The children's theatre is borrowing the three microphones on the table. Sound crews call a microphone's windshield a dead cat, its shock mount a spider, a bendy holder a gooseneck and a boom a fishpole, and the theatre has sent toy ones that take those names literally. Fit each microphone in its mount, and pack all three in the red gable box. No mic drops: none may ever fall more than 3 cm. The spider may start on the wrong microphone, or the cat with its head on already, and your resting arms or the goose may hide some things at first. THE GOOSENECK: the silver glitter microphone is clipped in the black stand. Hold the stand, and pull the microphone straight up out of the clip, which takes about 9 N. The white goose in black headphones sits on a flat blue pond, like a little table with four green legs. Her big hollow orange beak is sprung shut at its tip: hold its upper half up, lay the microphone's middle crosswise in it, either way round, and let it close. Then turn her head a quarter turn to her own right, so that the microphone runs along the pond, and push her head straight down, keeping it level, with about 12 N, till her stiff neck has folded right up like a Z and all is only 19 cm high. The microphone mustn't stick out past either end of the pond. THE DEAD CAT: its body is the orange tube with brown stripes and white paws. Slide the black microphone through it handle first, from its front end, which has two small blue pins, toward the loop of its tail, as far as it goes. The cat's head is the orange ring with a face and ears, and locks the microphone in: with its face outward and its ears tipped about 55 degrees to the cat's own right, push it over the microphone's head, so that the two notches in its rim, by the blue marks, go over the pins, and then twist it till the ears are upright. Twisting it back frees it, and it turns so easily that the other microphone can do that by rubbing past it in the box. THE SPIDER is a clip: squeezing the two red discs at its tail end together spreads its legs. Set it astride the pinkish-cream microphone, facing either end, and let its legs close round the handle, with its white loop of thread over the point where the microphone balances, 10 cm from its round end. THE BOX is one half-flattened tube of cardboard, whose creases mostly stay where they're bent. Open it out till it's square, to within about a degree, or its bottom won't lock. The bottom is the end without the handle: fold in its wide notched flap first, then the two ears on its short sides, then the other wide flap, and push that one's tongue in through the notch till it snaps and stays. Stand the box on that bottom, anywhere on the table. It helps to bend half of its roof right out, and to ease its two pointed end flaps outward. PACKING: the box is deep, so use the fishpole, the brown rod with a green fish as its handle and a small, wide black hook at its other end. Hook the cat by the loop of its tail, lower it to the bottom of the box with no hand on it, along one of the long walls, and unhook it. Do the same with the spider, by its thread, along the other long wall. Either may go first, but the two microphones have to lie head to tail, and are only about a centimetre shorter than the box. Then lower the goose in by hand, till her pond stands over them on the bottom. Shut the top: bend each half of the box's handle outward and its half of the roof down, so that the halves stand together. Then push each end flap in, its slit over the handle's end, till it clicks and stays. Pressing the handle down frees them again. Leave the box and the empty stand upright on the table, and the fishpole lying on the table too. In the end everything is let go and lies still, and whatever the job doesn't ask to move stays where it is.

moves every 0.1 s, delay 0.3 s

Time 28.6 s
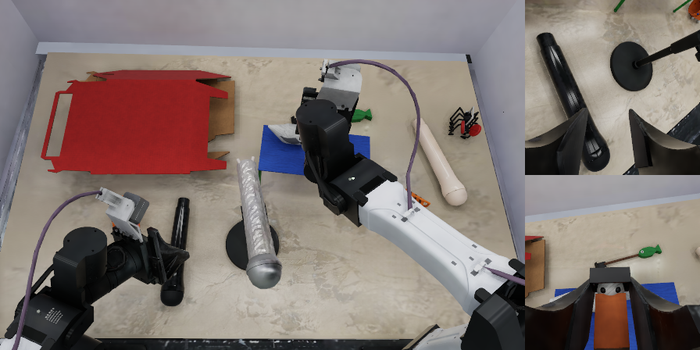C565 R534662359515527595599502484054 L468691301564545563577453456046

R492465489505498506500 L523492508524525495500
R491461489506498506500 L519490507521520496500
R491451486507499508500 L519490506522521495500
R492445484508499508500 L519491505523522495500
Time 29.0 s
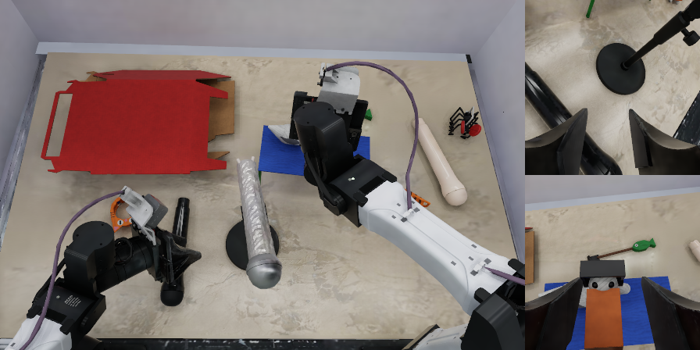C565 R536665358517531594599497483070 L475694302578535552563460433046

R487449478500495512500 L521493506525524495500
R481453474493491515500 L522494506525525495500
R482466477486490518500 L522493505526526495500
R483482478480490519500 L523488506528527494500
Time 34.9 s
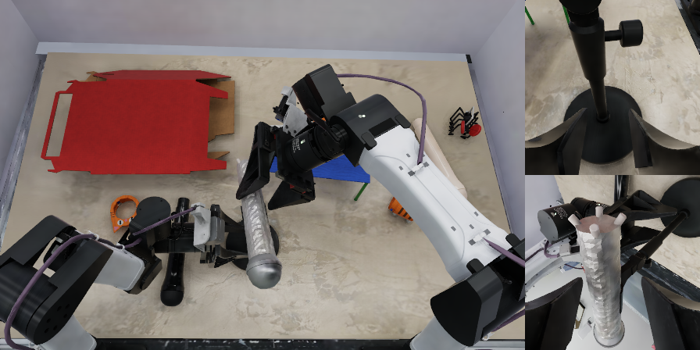C565 R501661313431572497572569495070 L502702306599511504504501400046

R493496497504502500500 L508506507498495500500
R493495497504502500500 L506507507497495501500
R495493497504502500500 L502506507497495501500
R497491498504502500500 L500505507497495501500
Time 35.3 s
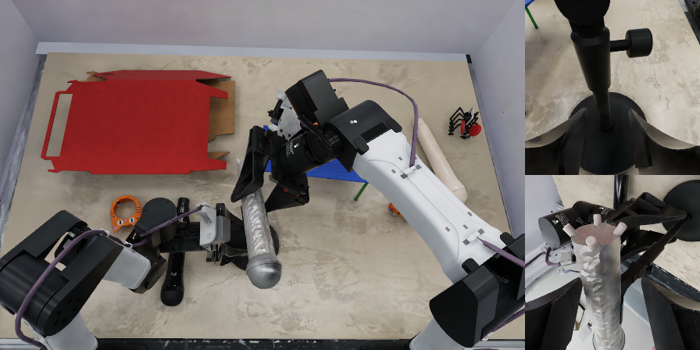C565 R499664312431573497573569495070 L505702307599509505505503400046

R498491498504502500500 L499505506497495501500
R499491498503502500500 L499505505497496501500
R500490498503502500460 L496507504496496502460
R501490498502502500460 L494509502496496502460
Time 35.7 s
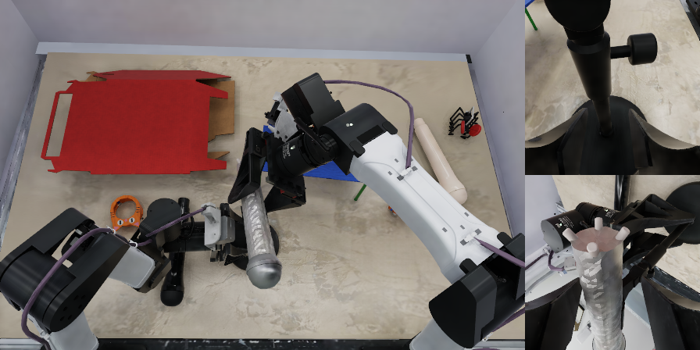C565 R498665312431572498572569495070 L507703307599509505505503400046

R501489498502502500460 L494509501496497502467
R500491498502501500473 L495509499496498502488
R500491498501501500473 L495509499497498502488
R500491498501501500473 L495509500497498502488
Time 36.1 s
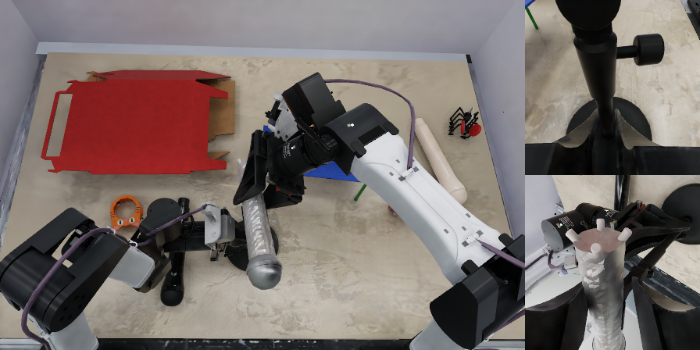C565 R498664312431573498573569496048 L507703307599509506506502400013

R500491498 L495509499497498502490
R500491498 L495509500497498502490
R500491498 L495509499497498502490
R500491498 L495509500497498502490
R500491498 L495509500497498502490
R500491498 L495509500497498502490
R500492498 L495509499497498502490
R500492499 L495509499497498502490
R500492499 L495509499497498502490
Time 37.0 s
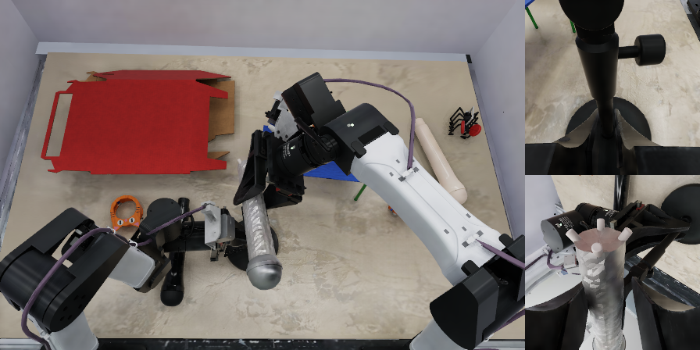C565 R498664312432573499573568496048 L507703307599509506506502400013

R499492499 L495509500497498502490
R499492499 L495509500497498502490
R499493499 L495509500497498502490
R499492499 L495509500497498502490
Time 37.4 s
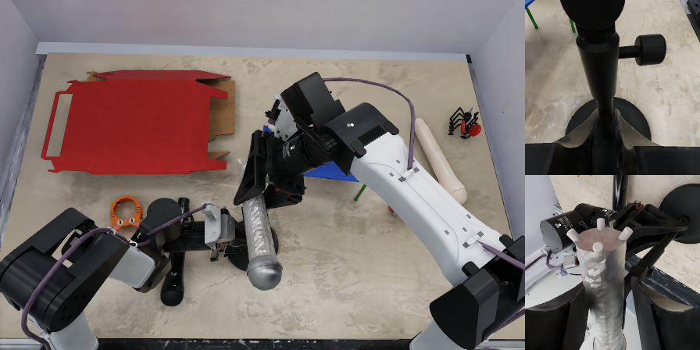C565 R498664312433574499574567496047 L507703307599509506506501400013

R499492499 L495509500497498502490
R499492499 L495509499498498503490
R499493499 L495509499498498503490
R499493499 L495509499498498503490
R499493499 L495509499498498503490
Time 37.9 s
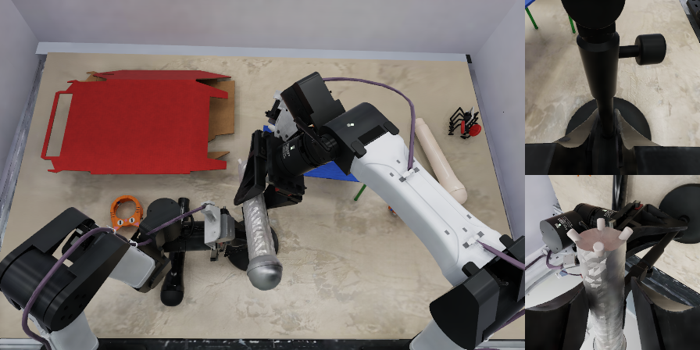C565 R498664312433574499574567496046 L507702307599509506506501400013

R499493499 L495509499498498503490
R499493499 L495509499498498503490
R499493499 L495509499498498503490
R499493499 L495509499498498503490
R499493499 L494514497495497505490
R499493499 L494518495492496507490
R499489498 L494522493490496509490
R499485498499500502490 L493526490487497510490
R499482498 L493529490485496511490
R498479498 L492531489484496512490
R495478498499499504479 L492532489483496512490
R493477499499499505481 L492532489483496512490
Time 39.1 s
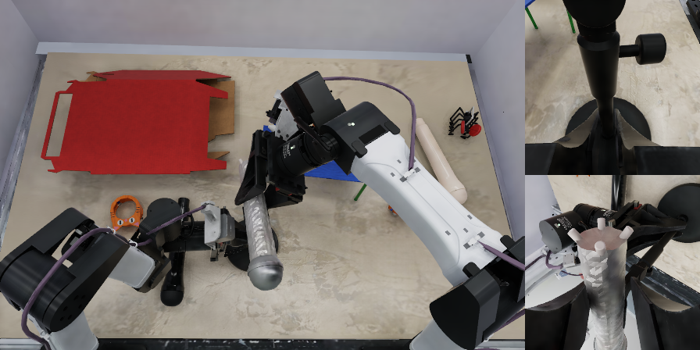C565 R499663312434575500575566496044 L507702307599509506506501400013

R493473499500499506481 L492533489483496512490
R493471499500499506481 L492534489483496512490
R493467498500499506490 L491536488483496513490
R493463498499499507490 L490538488483496513490
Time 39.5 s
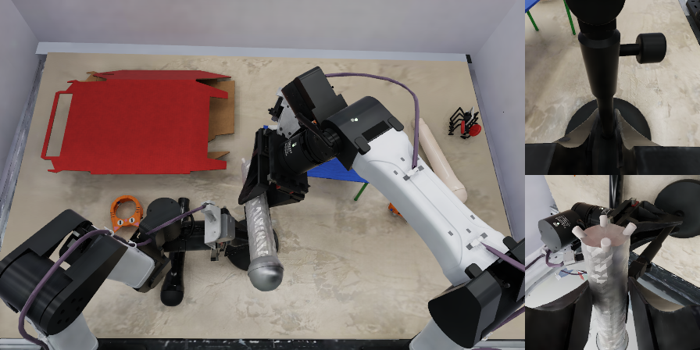C565 R500661312436577500577564495040 L507701307599509506506502400013

R493460497500499508490 L490540486482496514490
R493457496500499509490 L489544485482496514490
R493460495500500509490 L491539485485497513490
R492463495499500510490 L492536486487498511490
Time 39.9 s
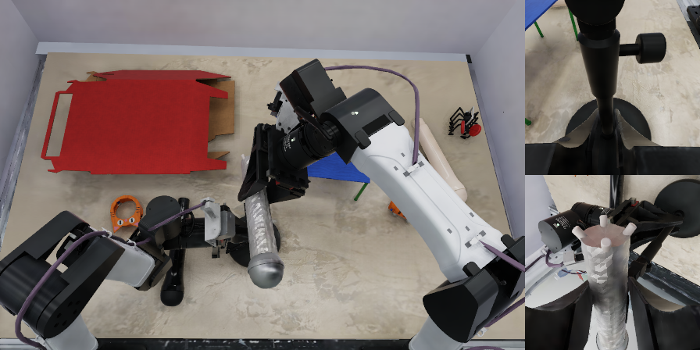C565 R500659313437578500578563496040 L508699309600507507506503400013

R493466495499501511490 L493534486488499511490
R493468496499501511490 L493534487488499511490
R492468496499501511490 L493532488489500510490
R492468496499501511490 L494529488490500509490
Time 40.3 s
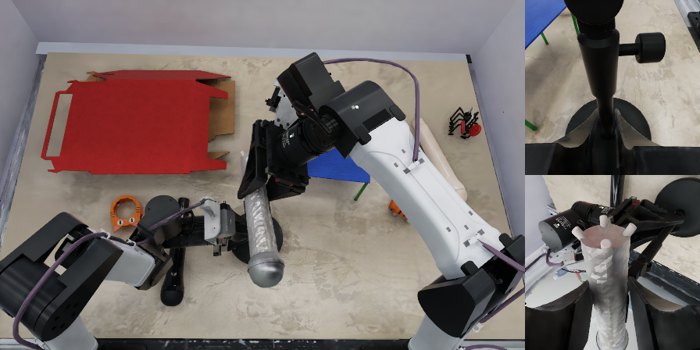C565 R500657313439579500579561498040 L508696309600505507507505400013

R492468496499501511490 L495526489491501508490
R492468497499501511490 L496524489492501507490
R492469497499501511490 L496523489492501507490
R492471497499501511490 L494525492493500508490
R492473497499501511490 L492527493493499508490
R492474497499501511490 L492528493492499509490
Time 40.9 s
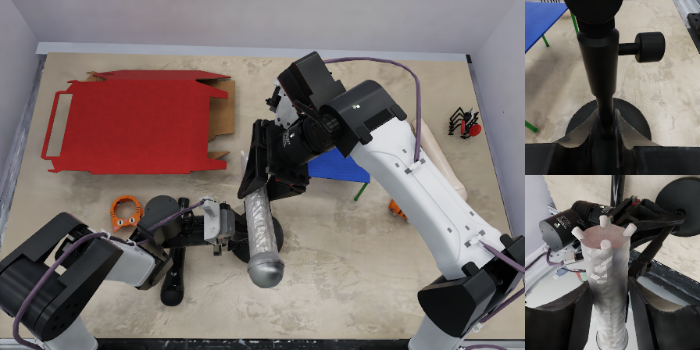C565 R500656312439579500579561498040 L509695309600503507507506400013

R492474497499501511490 L492528492492499509490
R492474497499501511490 L492529492492499509490
R492474497499501511490 L492528493492499509490
R492474497499501511490 L492528492492499509490
R492474497499500511490 L492528492492499509490
R492474497499500510490 L492528492492499509490
R492475497499500510490 L492528492492499509490
R493477497499500510490 L493530491492499509490
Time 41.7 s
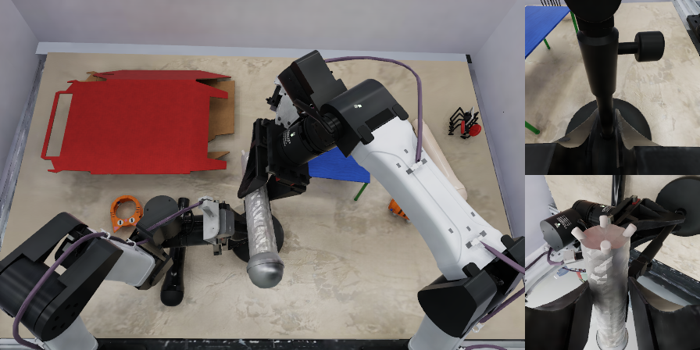C565 R500655312439579500579561497040 L509695309600503507507506400013

R492479497499499510490 L493532490491499510490
R493480497499499510490 L493533490490500510490
R493480497499499510490 L493533490490500510490
R493480497500498510490 L493533490490500510490
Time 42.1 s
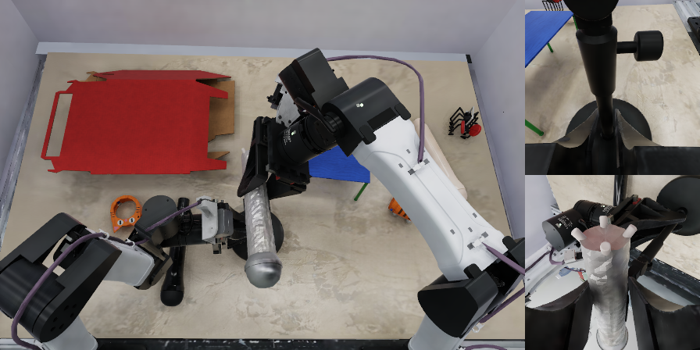C565 R500654312438579501579562496040 L509694310600502507507508401013

R492485497500498510490 L493533490490499510490
R492489497501498511490 L493533490490499510490
R492494497501498511490 L493533490490499510490
R492499497501498510490 L493533490490500510490
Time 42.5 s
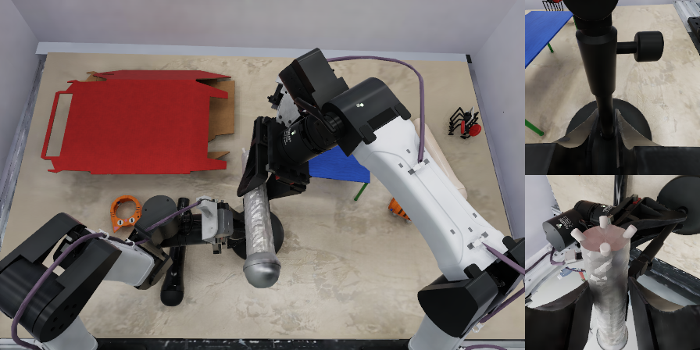C565 R500654312438579501579562495040 L509694310600501507507508401013

R492503498501497510490 L493532490491500510490
R491507498501496509490 L493532490491500509490
R490511499500496509490 L493531490490499509490
R490513499501496508490 L494529491490499509490
R490515499501495508490 L494526492491499508490
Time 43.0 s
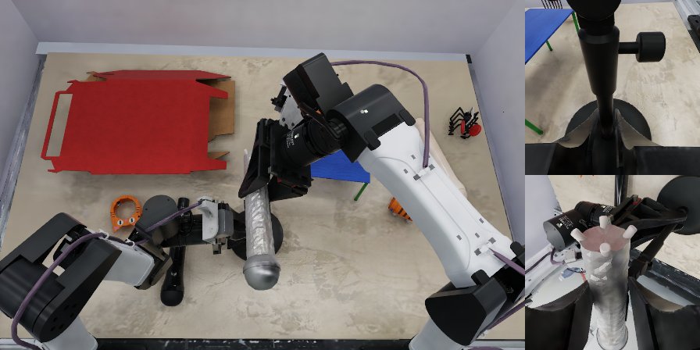C565 R500655312437577503577563494040 L508695310600503507507508401013

R490516500502495507490 L495523493491499507490
R490519500502495506490 L496521493492499506490
R489521500502495506490 L497519494492499506490
R490519501502494505490 L497516495492499505490
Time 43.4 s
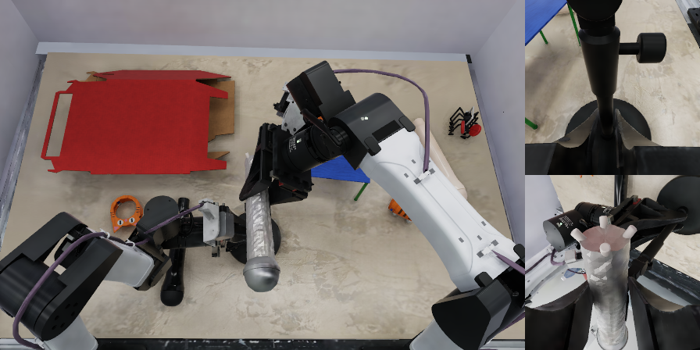C565 R501657312435576502576565493040 L508697309600506507506506400013

R490516501503494505490 L498513496493499504490
R490514501503494504490 L498511496493498504490
R490514501503494504490 L498511496493498504490
R490513501503494504517 L499510496493499503490
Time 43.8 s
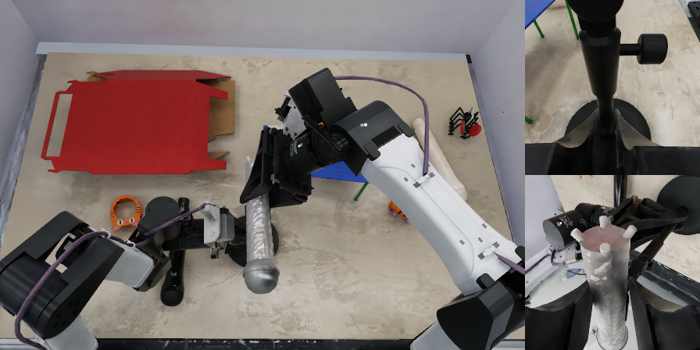C565 R501659311434575503575566491040 L507700308600508506506506400013

R490513501503494504517 L499510496493499503490
R490513501503494504516 L499510496493499503490
R495519500503494500500 L499509497494498503490
R496521500503494499500 L499509496494499503490
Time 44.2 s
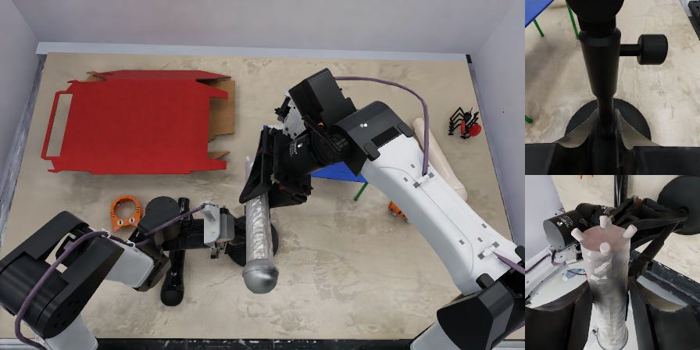C565 R500659311432574503573568491048 L507700308599508506506505400013

R497522500503494498500 L499508496494499503490
R498523500503494498500 L499508496495499503490
R500522503502494497500 L500507496495499502490
R502522506502494496500 L500507496495499502490
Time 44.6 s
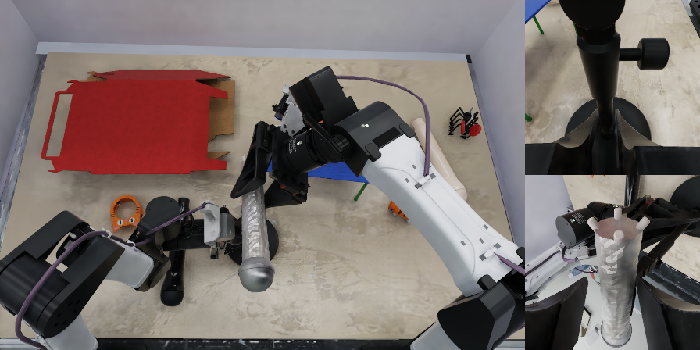C565 R498657312429571502570570491058 L507701308599509507507504400013

R502522507502493496500 L500506496495499502490
R502522509502493496500 L500505496496500502490
R500523510502493496500 L500505496496500502490
R500528513502494495500 L501504496497500501490
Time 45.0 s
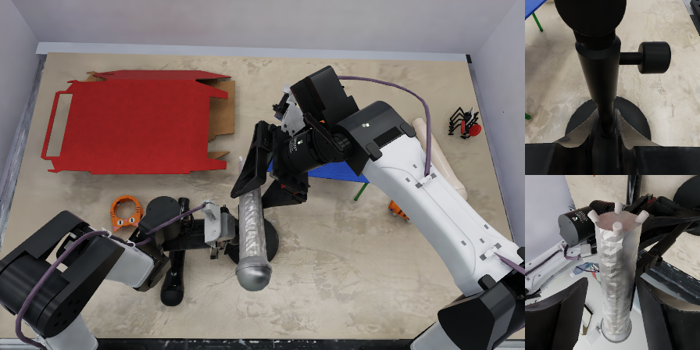C565 R499656312429570502570571491058 L507701309599509508507503400013

R502542514500495490500 L501501496
R505554514499497486500 L501500496
R506560514498498484500 L501500497
R507565513497498483500 L502499497
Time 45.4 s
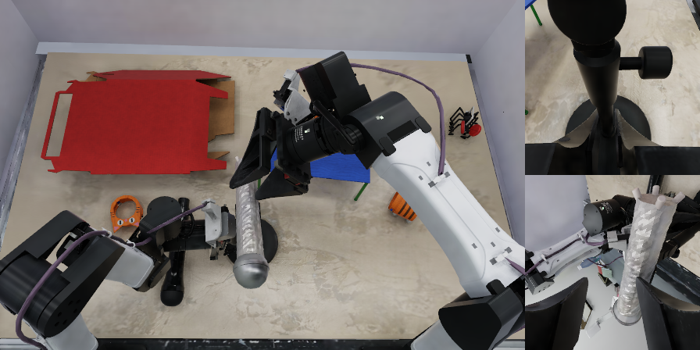C565 R497647312422562502562578495058 L506703308599511508508501400013

R507566513497498482500 L502499497
R506567512498499482463 L502499497
R504568512498499481463 L502499497
R504568512498499481473 L502499497
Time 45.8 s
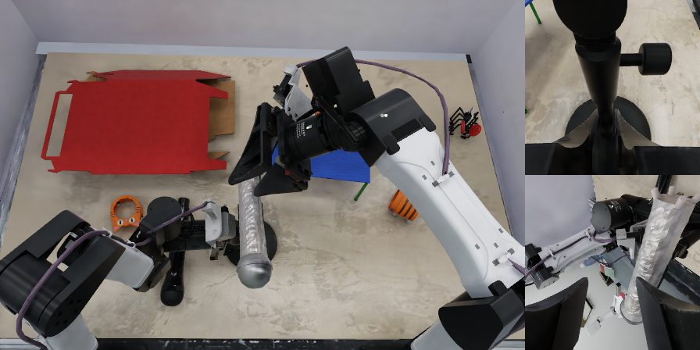C565 R497645312420560502560580496058 L506703308599511508508501400013

R505568512499499481500 L502499497
R506568513499499481500 L502499497
R506568513499499481500 L501499498
R506568513499499481500
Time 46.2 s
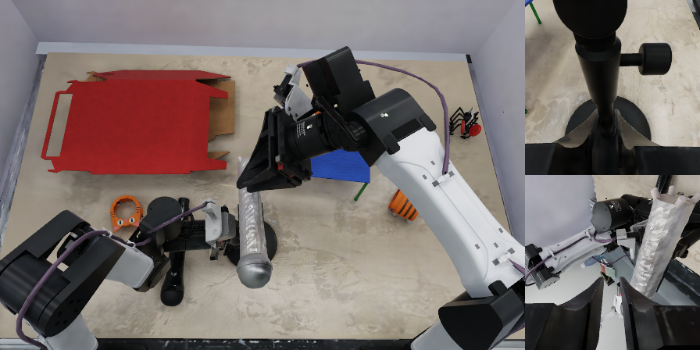C565 R497644313420560502560580496021 L506703308599511508508501400013

R506568513499499481500
R506568513499499481500
R506568513499498481500
R506566513499499482500
R506559511500499483500 L500499498
R507548508502498486500 L500499498
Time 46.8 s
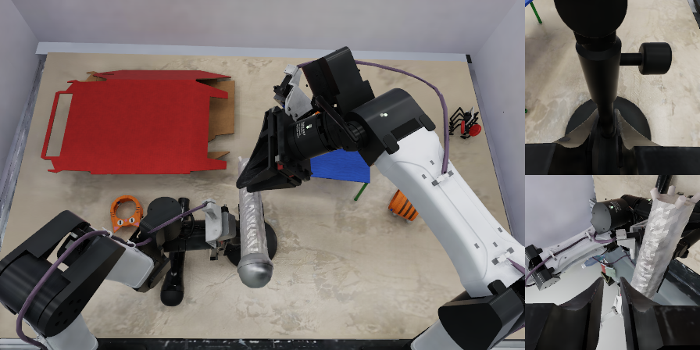C565 R497646313421561501561579495021 L506703308599511509509501400013

R507542507504498487500 L501499498
R507542507504498487500
R507542507503498487500
R507541507504498487500
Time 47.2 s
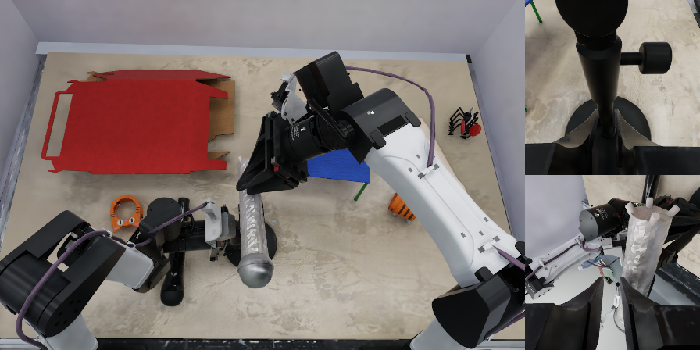C565 R497651314423564500564577492021 L506703308599511509509500400013

R506541507504498487500
R507541507504498487500
R506541507503498487500
R506540507503498487500
R506540507503498488500
R506540507503498488500
R506540507503498488500
R506540507503498487500
R506540507503498487500
R506538506503498488500
R506538506503498488500
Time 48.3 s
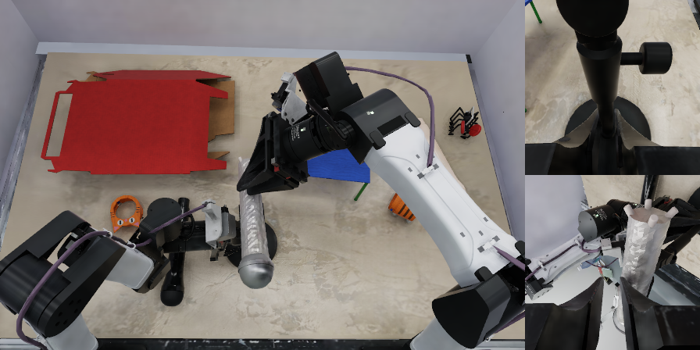C565 R497651314424565500564576492021 L506703308599511509509500400013

R511531509503498488500
R524516514503498488500
R537501517503498488500
R541495517502499488500
R534502511502499489500
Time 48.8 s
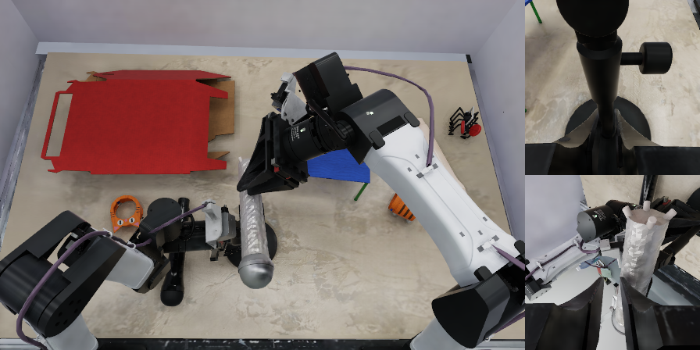C565 R497652314424565500565576493020 L506703308599511509509500400013

R522514500499497490500
R512524496497496490500
R508524498498496491500
R506523501499497492500
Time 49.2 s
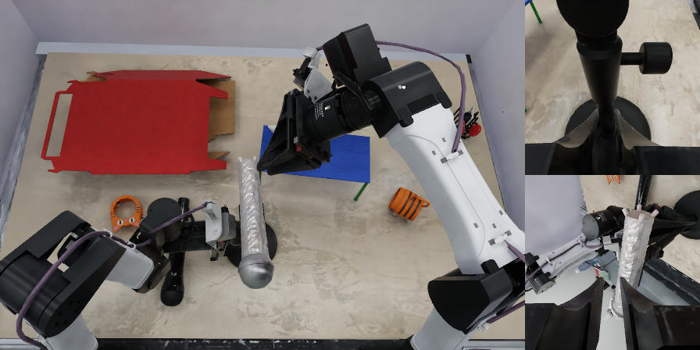C565 R506644320425566504566575495020 L506703308599511509509500400013

R506523502500497492500
R505522503500497492500
R505522503500497492500
R505522503500497492500
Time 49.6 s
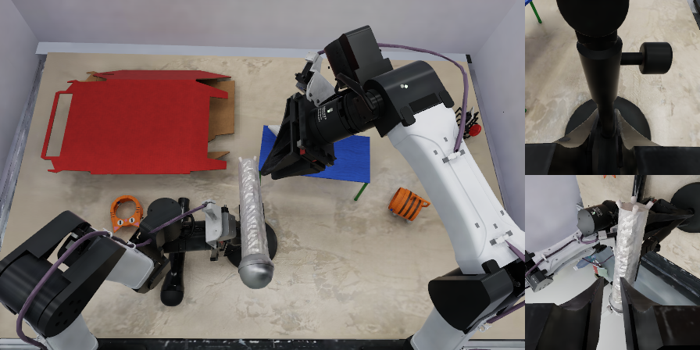C565 R507645318426567502567574494020 L506703308599511509509500400013

R505522503500498492500
R505521503500498493500
R505520503500498493500
R505518503501498493500
R505518503501498493500
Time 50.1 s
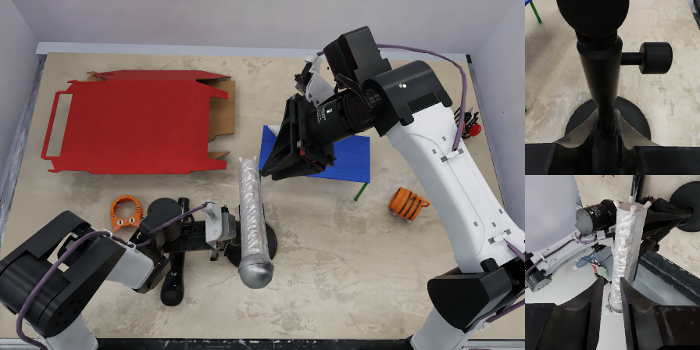C565 R507646318427568501568573494020 L506703308599511509509500400013

R505517503500499493500
R505517503500499493500
R505516503501499494500
R505516503501499494500
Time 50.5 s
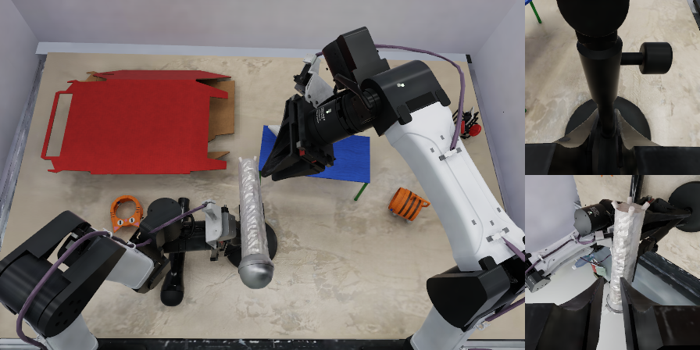C565 R507646318427568501568573494020 L506703308599511509509500400013

R505516503501499494500
R504516503501499494500
R505515503501499494500
R505516503501499494500
R505516503501499494500
R504516503501499494500
R504516503501499494500
R505516503501499494500
R502519502501501494540
R500521501501502493540
R498523500501503493540
